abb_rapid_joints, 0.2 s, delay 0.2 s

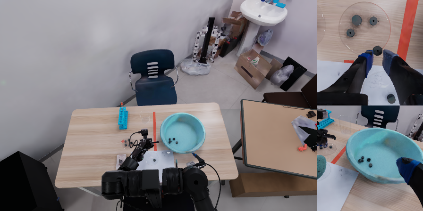R joints -64 20 11 118 5 9 28, 171 -172 225, 95 27 -18, 30 -95 12, 94. L joints -21 -4 37 68 -22 37 56, 333 53 57, 40 0 -92, 8 -100 3, 12. Camera -147 -27 1238, 56 -1 -83, -5 -100 -2
T_ROB_R: MoveAbsJ [-64.5,20.1,10.7,118.1,5.0,9.0,28.1], vmax, fine, tool0;
T_ROB_R: g_MoveTo 94.2;
T_ROB_L: MoveAbsJ [-20.7,-4.1,36.7,68.1,-22.3,37.2,56.1], vmax, fine, tool0;
T_ROB_L: g_MoveTo 11.7;

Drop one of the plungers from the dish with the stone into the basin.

T_ROB_L: MoveAbsJ [-17.9,-3.6,44.6,84.7,-15.4,26.3,61.6], vmax, fine, tool0;
T_ROB_L: g_MoveTo 0.0;
